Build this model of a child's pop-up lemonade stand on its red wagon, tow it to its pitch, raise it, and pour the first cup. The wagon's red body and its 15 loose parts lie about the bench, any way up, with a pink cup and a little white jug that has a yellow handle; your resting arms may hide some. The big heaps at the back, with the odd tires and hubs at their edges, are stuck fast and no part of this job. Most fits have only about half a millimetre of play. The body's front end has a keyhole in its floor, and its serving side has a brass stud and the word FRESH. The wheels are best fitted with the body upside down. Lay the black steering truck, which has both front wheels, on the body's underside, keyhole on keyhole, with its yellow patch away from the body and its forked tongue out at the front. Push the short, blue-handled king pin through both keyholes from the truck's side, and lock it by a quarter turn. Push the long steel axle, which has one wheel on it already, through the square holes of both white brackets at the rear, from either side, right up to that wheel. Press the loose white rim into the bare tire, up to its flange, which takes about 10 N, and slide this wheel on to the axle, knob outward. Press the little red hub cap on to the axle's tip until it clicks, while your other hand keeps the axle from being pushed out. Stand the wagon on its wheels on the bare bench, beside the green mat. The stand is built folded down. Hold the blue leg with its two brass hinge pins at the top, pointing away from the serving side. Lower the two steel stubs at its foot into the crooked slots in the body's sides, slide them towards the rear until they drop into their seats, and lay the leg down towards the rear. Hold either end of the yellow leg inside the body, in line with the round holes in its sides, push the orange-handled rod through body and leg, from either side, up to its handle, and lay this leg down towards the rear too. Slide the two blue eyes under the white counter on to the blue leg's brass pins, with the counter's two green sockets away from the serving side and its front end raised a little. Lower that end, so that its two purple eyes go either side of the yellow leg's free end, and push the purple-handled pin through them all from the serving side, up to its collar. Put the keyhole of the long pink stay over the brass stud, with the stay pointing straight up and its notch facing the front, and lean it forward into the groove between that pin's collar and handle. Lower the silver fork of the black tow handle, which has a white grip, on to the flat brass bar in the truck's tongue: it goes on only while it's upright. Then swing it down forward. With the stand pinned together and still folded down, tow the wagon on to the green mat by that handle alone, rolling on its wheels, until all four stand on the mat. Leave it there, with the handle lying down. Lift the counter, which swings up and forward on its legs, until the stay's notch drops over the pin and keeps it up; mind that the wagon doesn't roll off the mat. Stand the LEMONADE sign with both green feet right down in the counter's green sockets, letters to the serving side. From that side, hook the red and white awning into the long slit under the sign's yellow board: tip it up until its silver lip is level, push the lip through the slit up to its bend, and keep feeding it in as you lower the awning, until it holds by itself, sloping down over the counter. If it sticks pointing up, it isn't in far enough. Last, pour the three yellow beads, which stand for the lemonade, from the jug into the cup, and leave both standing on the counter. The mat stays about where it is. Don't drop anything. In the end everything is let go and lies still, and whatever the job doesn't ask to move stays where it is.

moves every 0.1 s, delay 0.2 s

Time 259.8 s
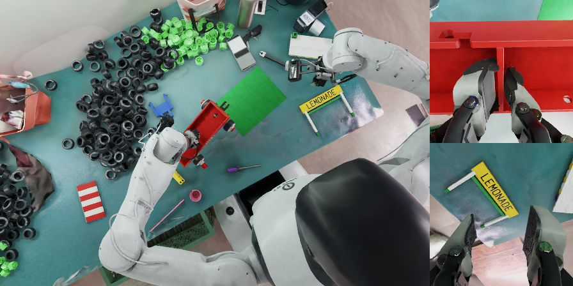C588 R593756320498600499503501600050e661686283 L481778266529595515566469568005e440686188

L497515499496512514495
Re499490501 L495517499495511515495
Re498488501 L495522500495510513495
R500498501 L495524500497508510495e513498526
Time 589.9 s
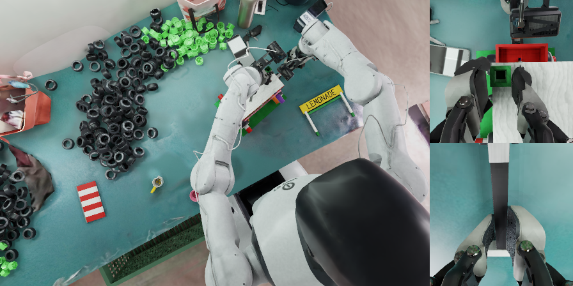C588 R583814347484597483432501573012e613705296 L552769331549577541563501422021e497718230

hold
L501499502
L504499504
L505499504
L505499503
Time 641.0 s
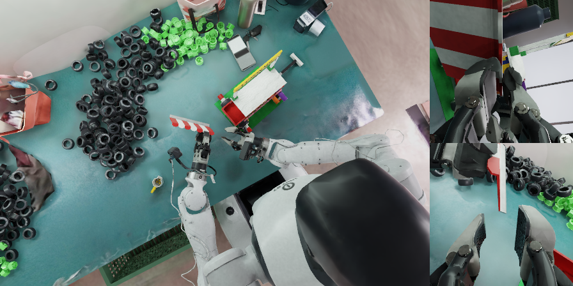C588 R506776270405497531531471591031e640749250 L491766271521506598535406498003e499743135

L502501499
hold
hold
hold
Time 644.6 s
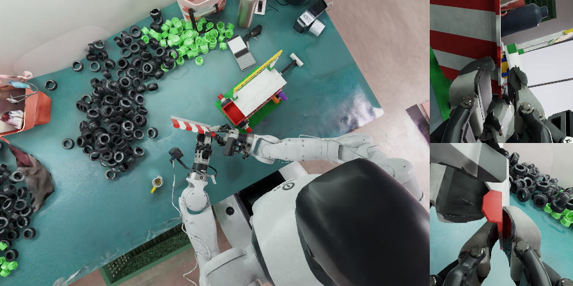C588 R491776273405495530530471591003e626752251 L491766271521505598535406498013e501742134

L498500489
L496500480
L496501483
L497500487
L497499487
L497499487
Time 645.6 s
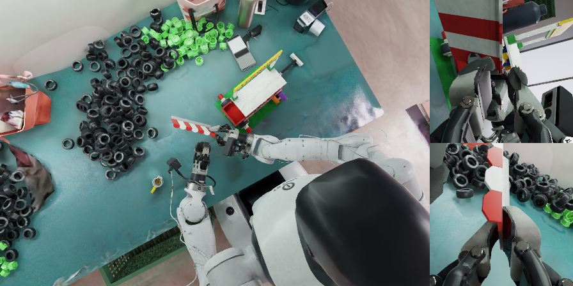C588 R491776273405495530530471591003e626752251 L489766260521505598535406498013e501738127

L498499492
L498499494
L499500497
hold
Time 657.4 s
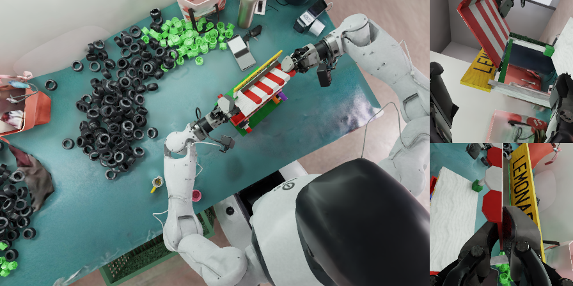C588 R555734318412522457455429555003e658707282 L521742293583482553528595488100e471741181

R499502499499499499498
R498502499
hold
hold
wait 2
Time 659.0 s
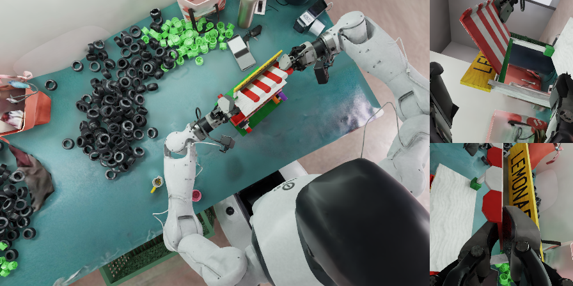C588 R553735320413522456454430555003e654707284 L521742293583482553528595488100e471741181

R498499504
hold
hold
hold
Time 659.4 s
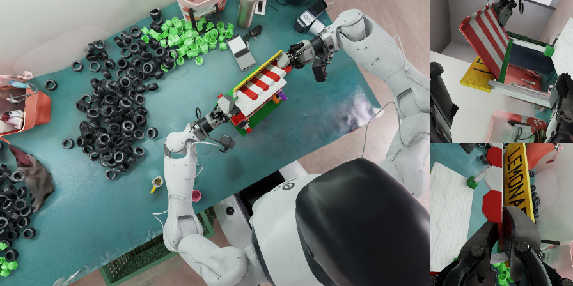C588 R552735322413523456454430555003e653706285 L521742293583482553528595488100e471741181

R499500500504501503498
R499501500508501506498
R501503499510500507498
R502504499510500508498
R502505498510500508498
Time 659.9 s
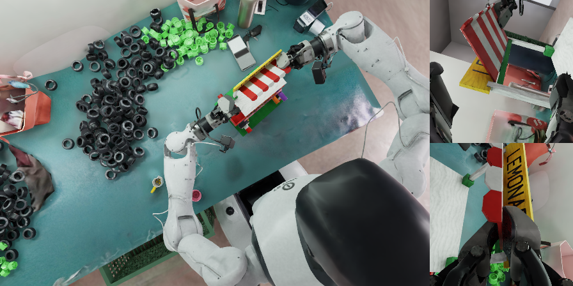C588 R551735322411520459460422548003e654707284 L521742293583482553528595488100e471741181

R502505498510500508498
R502505498510501508498
R502506498509501508498
R502507499510500509498
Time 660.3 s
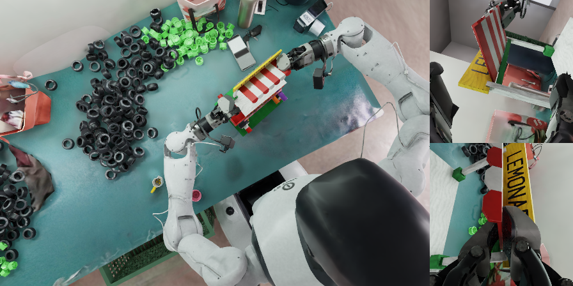C588 R551737321409515462471411534003e655708283 L521742293583482553528595488100e471741181

R501507500512500510498
R500508500513500511498
R500507500513500511498
R500508500512500510498
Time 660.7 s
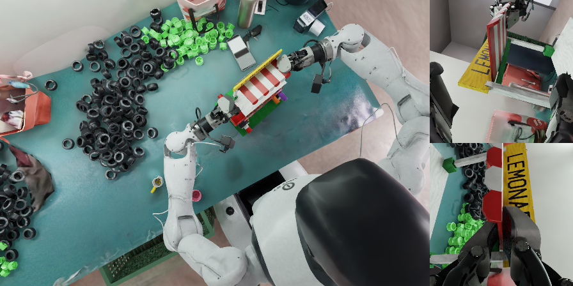C588 R552739321407508464486402516003e655711281 L521742293583482553528595488100e471741181

R500507500512500511498
R500507500511501510498
R500507500511501509498
R499506501511500509498
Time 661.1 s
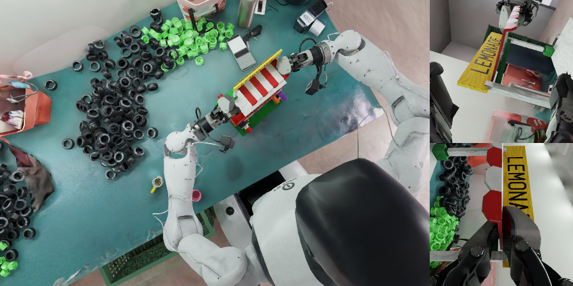C588 R552741321406499465502400498003e653715281 L521742293583482553528595488100e471741181

R499506501510500509498
R499505501510501509498
R500506501511501509498
R500504501506500505498
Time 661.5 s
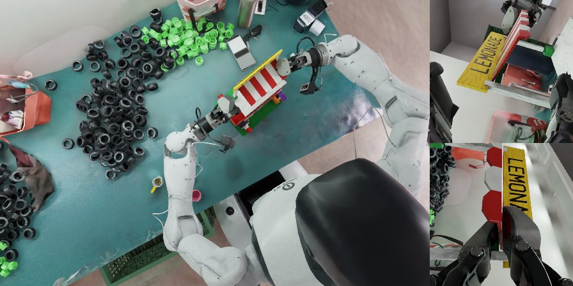C588 R551743321407492464515403481003e650718281 L521742293583482553528595488100e471741181

R500502501
hold
hold
hold
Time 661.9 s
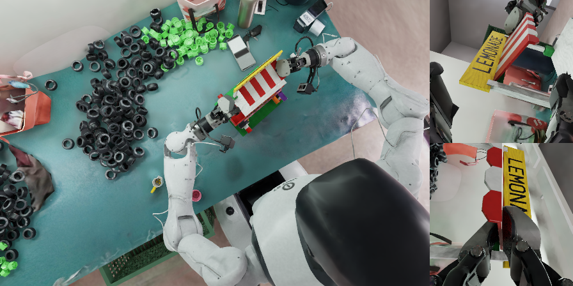C588 R551744321407491463519405475003e648720281 L521742293583482553528595488100e471741181

R500499500500501500522
R500500500500500500522
R501501500500500500515
hold
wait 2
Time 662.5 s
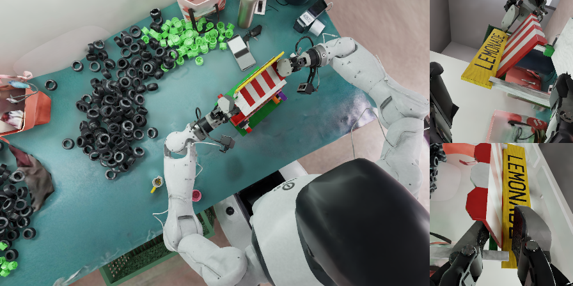C588 R551743321407490464520405475023e648720281 L521742293583482553528595488100e471741181

hold
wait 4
L490507491496499500464
L480513482492499499464
L475517477491498499476
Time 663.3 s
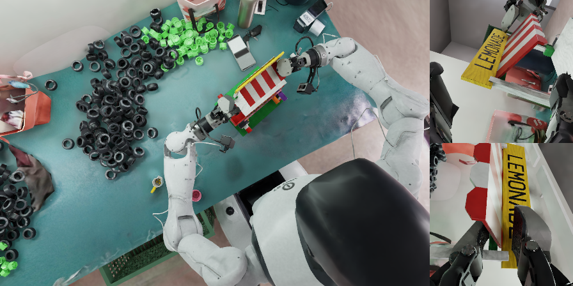C588 R551744321407490464520405475023e648720281 L520742292583483554528595486089e470740179

L476516476491498499493
L477517476490498499500
L476516477490498499500
L477516477489498498500
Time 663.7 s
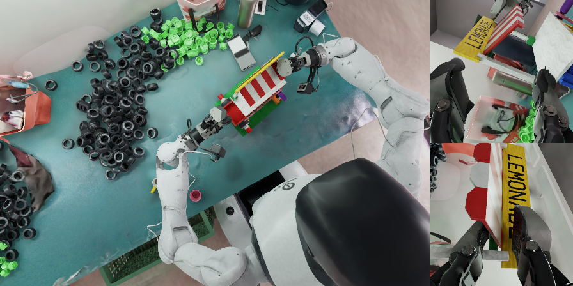C588 R551744321407490464520405475023e648720281 L510749283581490558531592474065e466738170

L476516476488497498500
L478515477489497498500
L478515478489497498500
L477516477488497498500
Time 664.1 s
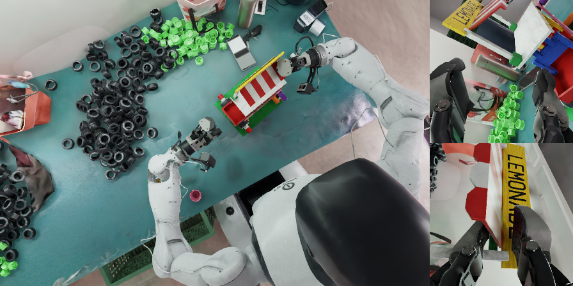C588 R551744321407490464520405475023e648720281 L500755274578497562535585461065e463735160

L478515479488497498500
L478515479488496498500
L478516477489496497500
L479516478489496498500
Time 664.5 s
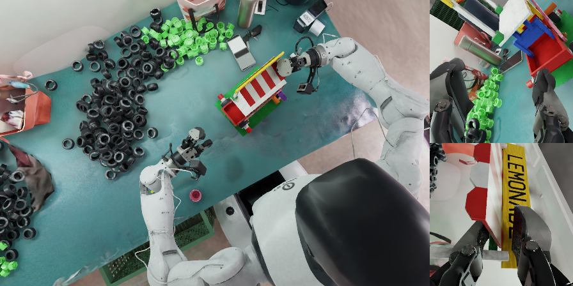C588 R551744321407490464520405475023e648720281 L491761265575505565540576449065e460730152

L478516478488496498500
L476515477488496497500
L478515478489495497500
L477516478489495497500
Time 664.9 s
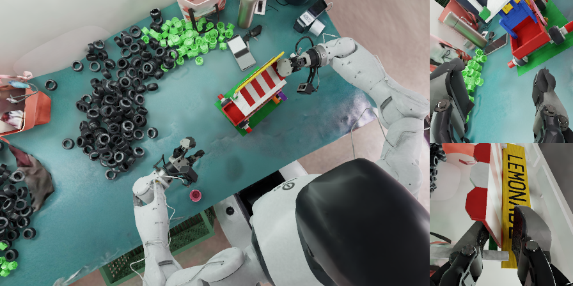C588 R551744321407490464520405475023e648720281 L482767256572512568546565439065e458725146

L477517477489495497500
L477516478490495498500
L478516477489494497500
L476517477488494497500
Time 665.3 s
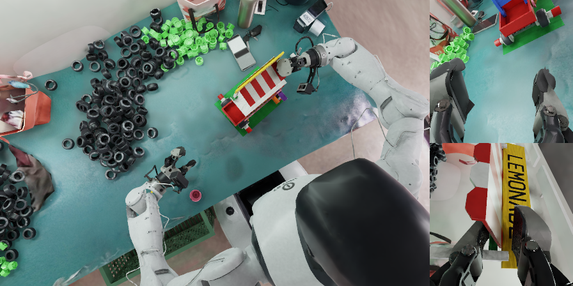C588 R551744321407490464520405475023e648720281 L473773248568519571553553434065e457721141

L477517478489495497500
L477516478490494497500
L476516477490493497500
L477516477490494497500
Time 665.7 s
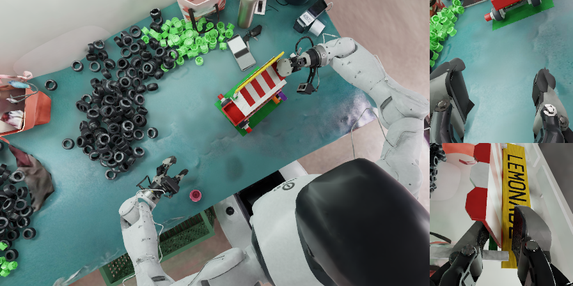C588 R551744321407490464520405475023e648720281 L463780239563527573562540432065e456717138

L477516477490493497500
L476516477490492496500
L478516477490493496500
L477515478490493497500
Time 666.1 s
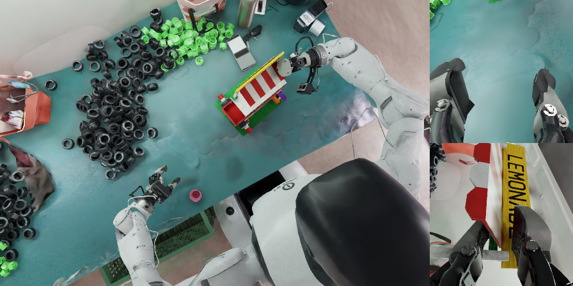C588 R551744321407490464520405475023e648720281 L454786230557534575570527434065e455714136

L476515477490493497500
L477515477491493497500
L477515477492493497500
L477516476492494497500
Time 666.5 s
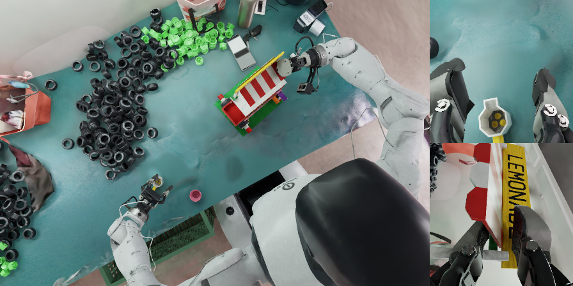C588 R551744321407490464520405475023e648720281 L445792222551541575578515439065e455713135

L477515479493494497500
L485510488496496498500
L488508490497497499500
L488507489497497499500
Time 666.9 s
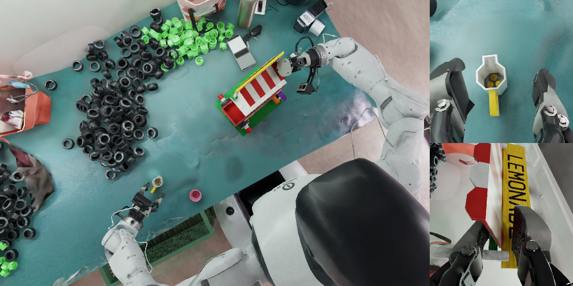C588 R551744321407490464520405475023e648720281 L436798214547546575583506444065e455714136

L489507489497497499500
L491506492498497499500e496498506
L493505493498498499500e495498506
L494505493
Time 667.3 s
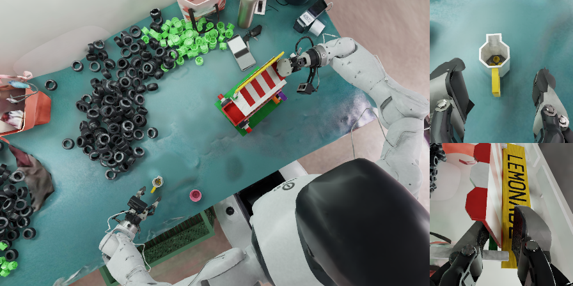C588 R551744321407490464520405475023e648720281 L432800210545547576585503448065e454715138

L494503495498499499500
L495503496
L495503496499498500500
L495503496
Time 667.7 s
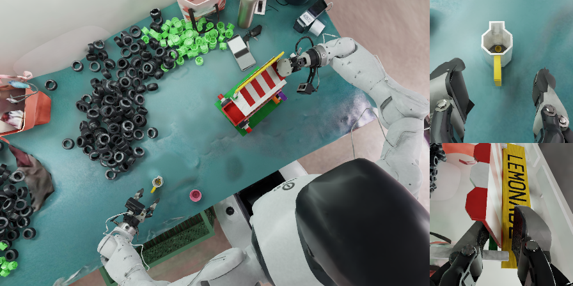C588 R551744321407490464520405475023e648720281 L430802207545549575586501448065e454715139

L497502496
L499501499
hold
hold
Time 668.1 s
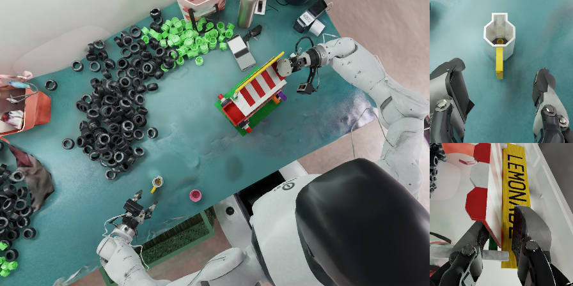C588 R551744321407490464520405475023e649720281 L429803206543550575586500450065e454716140

R510501504
R518502507
R519503509
R511502505
R509501504
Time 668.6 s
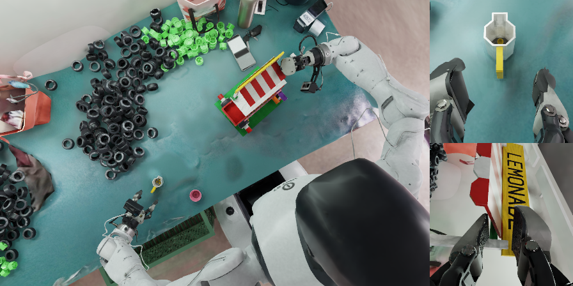C588 R557744323407490464520405475023e649720281 L429803206543550575586500450065e454716140

R510500504
R510501505
R508501504
R506501503
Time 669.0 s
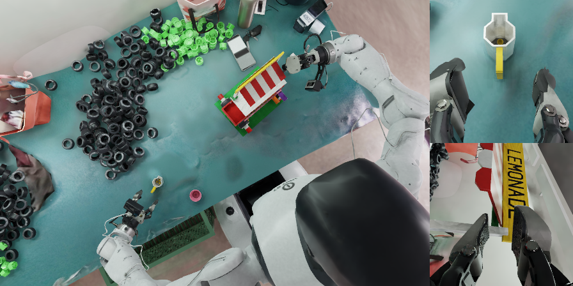C588 R561745325407490464519405475023e649720281 L429803206543550575586500450065e454716140

R506500503
R506500503
R506500503
R504500502
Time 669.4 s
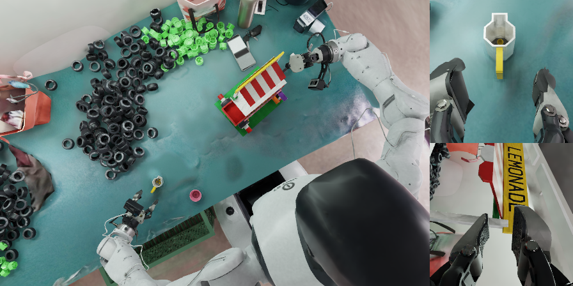C588 R563745326407490464519405475023e649720281 L429803206543550575586500450065e454716140

hold
hold
hold
hold
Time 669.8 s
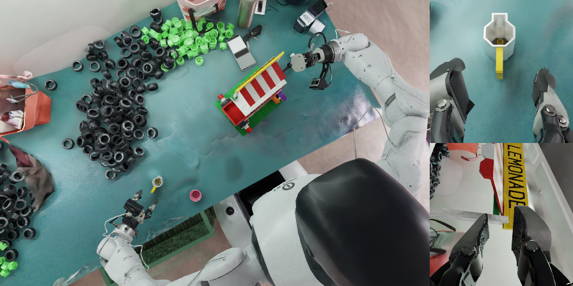C588 R564745326407490464519405476023e650718282 L429803206543550575586500450065e454716140

hold
R497484509495500494527
R495470517490500487527
R494460521491501486516
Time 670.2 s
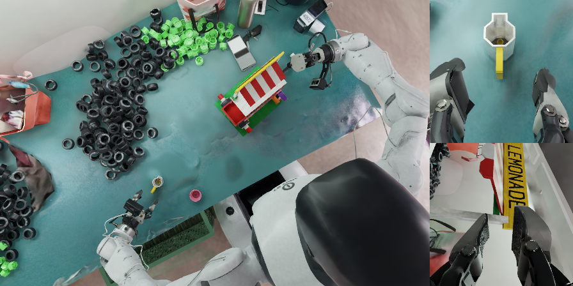C588 R564744327407493465515403480034e650715283 L429803206543550575586500450065e454716140

R493460520491501486500
R493461520490502486500
R492460521491503487500
R494464519491503487500
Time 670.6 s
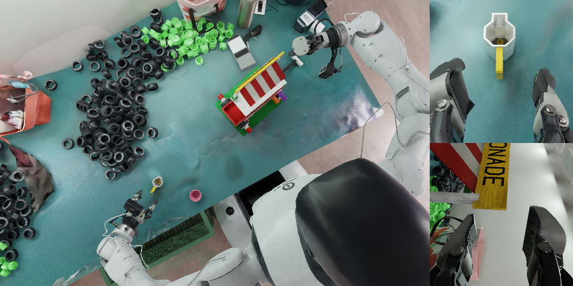C588 R561729336406508466493400497050e652706286 L429803206543550575586500450065e454716140

R495467517490503486500
R500479510490504486500
R505488503491504487500
R510497499490505486500
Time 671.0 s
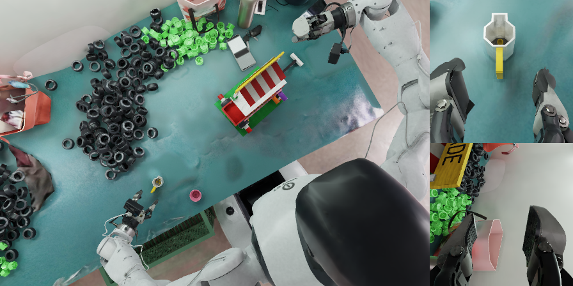C588 R560717342408522469473405514050e651699288 L429803206543550575586500450065e454716140

R510498498490506486500
R510500497491506487500
R510500497491507487500
R510500497490507486500
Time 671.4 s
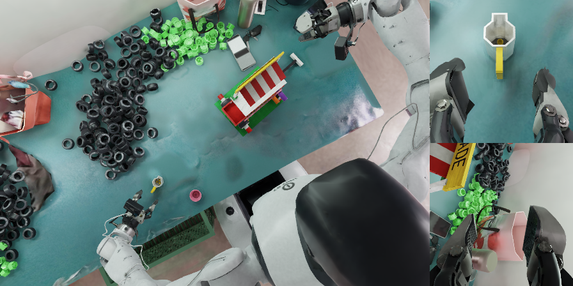C588 R564716342411536472456416531050e655694287 L429803206543550575586500450065e454716140

R510499497491507487500e508485496
R510499498491508487500e509485495
R512500497491509486500
R510499497492510487500
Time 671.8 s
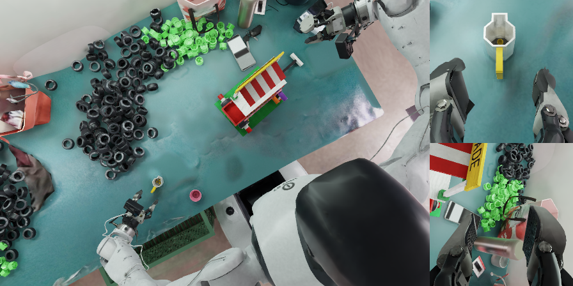C588 R569717341417549475445432550050e658689285 L429803206543550575586500450065e454716140

R510499497492510488500
R513500498492511486500
R516500499491513484500e494429489
R520499499490515483500e487424486
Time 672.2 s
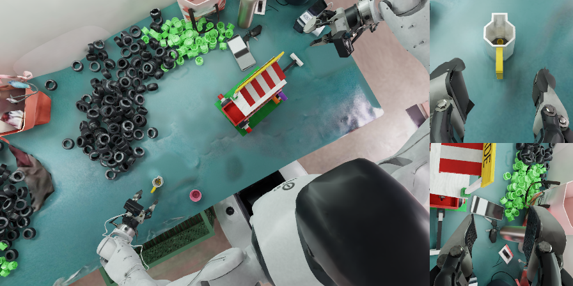C588 R571717339422558478443447563050e659677283 L429803206543550575586500450065e454716140

R524499501491517482500e481424483
R527502501492519481500e479432480
R527505500493518482500e477444481
R521517492494514485500
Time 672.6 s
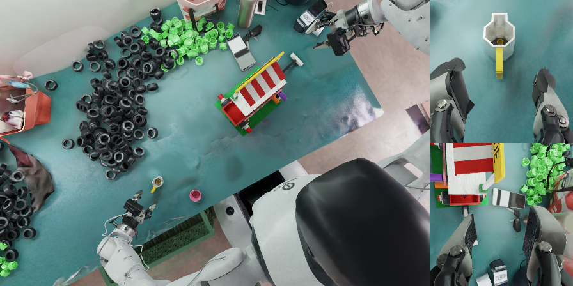C588 R575718338430570484449468580050e654656280 L429803206543550575586500450065e454716140

R517529486494513487500
R510520488496507492500
R509519489497507493500e476478494
R511526488496511492500e468474493
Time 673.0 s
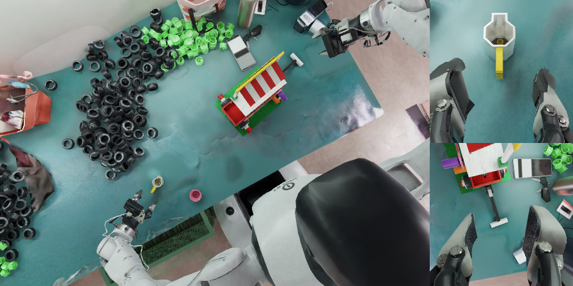C588 R582726334441580489460482590050e647641274 L429803206543550575586500450065e454716140

R514525487496509491500
R513525487496509492500
R512529486496511491500
R511525487497508492500e478491499
